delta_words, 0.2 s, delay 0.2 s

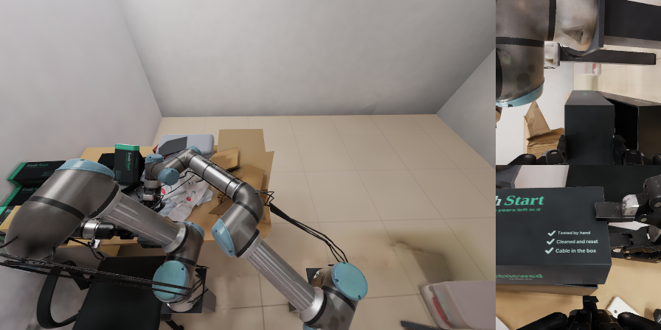R -473 923 420, -18 81 -56, -97 -24 -4, 0. L -482 898 333, 96 27 3, -27 96 -2, 49. Camera 987, 1 77 64, 100 -1 0

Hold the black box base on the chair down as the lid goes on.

R up 1 away 7 tipaway 0 open 1 L left 2 down 1 tipright 1 close 40
